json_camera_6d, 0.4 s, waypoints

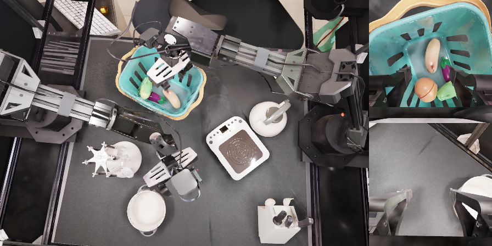R -10 190 630, 29 77 57, -82 51 -27, 56. L -35 -125 672, -3 33 94, -71 66 -26, 56. Camera 758, 0 -20 -98
{"right": {"position": [-0.010, 0.190, 0.630], "rotation": [0.496, 0.388, -0.777, -0.819, 0.508, -0.269], "gripper": 0.056}, "left": {"position": [-0.035, -0.125, 0.672], "rotation": [0.708, 0.673, -0.214, -0.705, 0.660, -0.258], "gripper": 0.056}}

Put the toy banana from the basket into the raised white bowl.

{"right": {"position": [-0.058, 0.233, 0.626], "rotation": [0.204, 0.551, -0.809, -0.979, 0.089, -0.186], "gripper": 0.056}, "left": {"position": [-0.035, -0.092, 0.736], "rotation": [0.711, 0.668, -0.220, -0.703, 0.664, -0.256], "gripper": 0.056}}
